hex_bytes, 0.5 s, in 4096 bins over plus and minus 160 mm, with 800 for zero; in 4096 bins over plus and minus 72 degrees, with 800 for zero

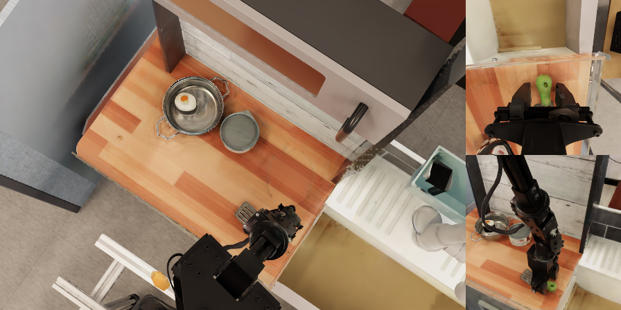R 61 1042 40, -1 100 -1, -62 -1 -78, 33. Camera 1064, 0 99 16, 100 0 0

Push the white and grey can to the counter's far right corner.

3B45A362B8008153E456A
